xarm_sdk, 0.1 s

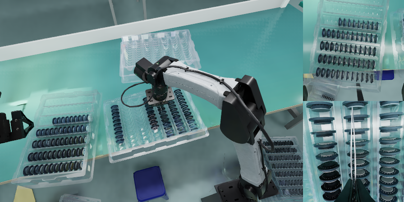R 383 -87 105, 18 -3 -98, -2 -100 3, 5. L 276 353 316, 50 1 -87, -1 -100 -2, 98. Camera 2 7 699, 56 -9 -82, -23 -97 -6
right.set_servo_cartesian([383.0, -87.2, 105.4, 178.3, -10.5, -0.9])
right.set_gripper_position(45)
left.set_servo_cartesian([276.4, 352.8, 315.7, -178.9, -29.8, -1.0])
left.set_gripper_position(850)

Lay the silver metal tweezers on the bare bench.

right.set_servo_cartesian([386.9, -115.1, 116.5, 180.4, -11.6, -0.6])
right.set_gripper_position(0)
left.set_servo_cartesian([276.4, 352.8, 315.8, -178.9, -29.8, -1.0])
